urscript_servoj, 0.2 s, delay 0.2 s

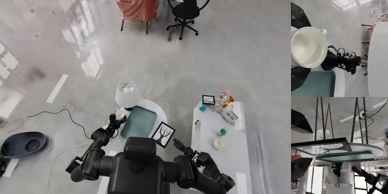R joints 28 -54 11 -81 72 -35 -36, 297 -274 29, 62 72 -30, 22 21 95, 61. L joints 8 36 -15 -112 40 29 20, 495 224 56, 81 -11 -57, -14 -99 -1, 81. Camera -99 -35 1442, 50 3 -86, 8 -100 1
servoj([0.4837, -0.9492, 0.1854, -1.4170, 1.2642, -0.6158, -0.6353]) # right
rq_move(111) # right
servoj([0.1476, 0.6362, -0.2681, -1.9500, 0.6964, 0.5052, 0.3433]) # left
rq_move(63) # left

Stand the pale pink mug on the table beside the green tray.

servoj([0.4363, -0.9281, 0.2269, -1.3722, 1.3422, -0.5990, -0.6916]) # right
rq_move(113) # right
rq_move(109) # left
